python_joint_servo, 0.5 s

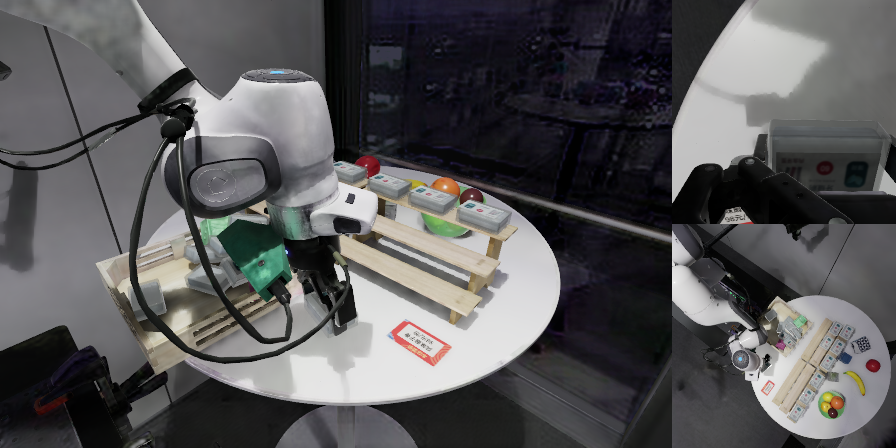R joints -13 8 -6 -143 8 159 -12, 479 -164 61, 13 -1 -99, 21 98 2, 76. Camera 200 -490 453, 60 64 -49, 73 -69 -1
arm.servo_j([-0.233, 0.138, -0.097, -2.498, 0.144, 2.767, -0.218])
arm.gripper.move(0.076)

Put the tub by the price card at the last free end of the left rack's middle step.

arm.servo_j([-0.080, 0.122, -0.035, -2.279, 0.028, 2.540, -0.035])
arm.gripper.move(0.037)
